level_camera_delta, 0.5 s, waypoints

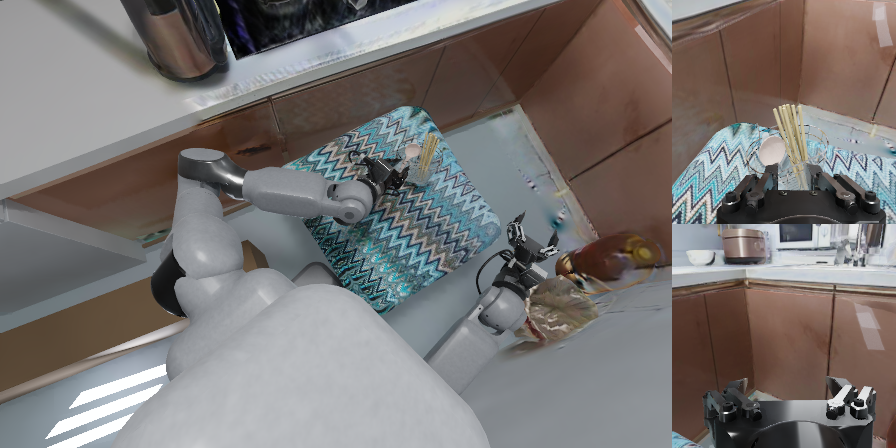R 540 874 247, 57 27 77, 80 0 -59, 88. L 201 922 436, 56 57 60, 73 0 -69, 27. Camera 1148, 0 96 26, 100 0 0

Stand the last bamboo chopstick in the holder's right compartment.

done
